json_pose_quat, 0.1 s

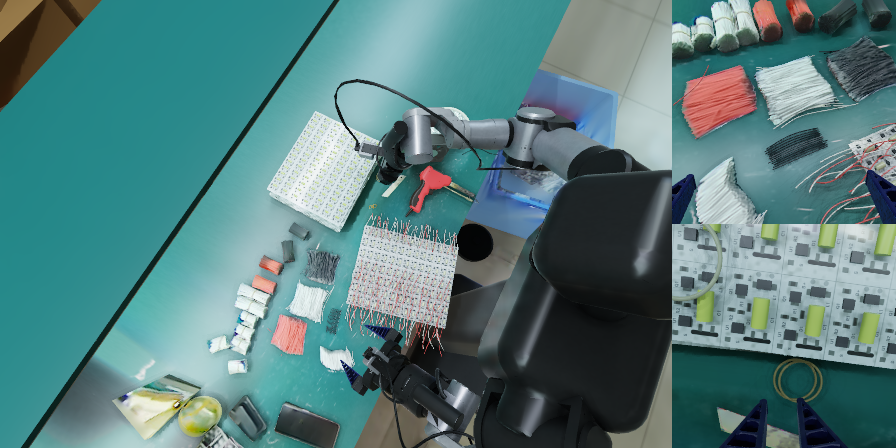R 416 -256 49, 25 5 -97, 19 -98 0, 20. L 256 225 132, 83 -10 -55, -13 -99 -1, 103. Camera 314 228 1143, 13 -24 -96, -87 -49 0
{"right": {"position": [0.416, -0.256, 0.049], "rotation": [0.013, -0.988, -0.094, -0.126], "gripper": 0.020}, "left": {"position": [0.256, 0.225, 0.132], "rotation": [0.026, 0.877, -0.061, 0.475], "gripper": 0.103}}

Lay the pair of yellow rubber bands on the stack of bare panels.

{"right": {"position": [0.413, -0.256, 0.042], "rotation": [0.013, -0.988, -0.092, -0.124]}}
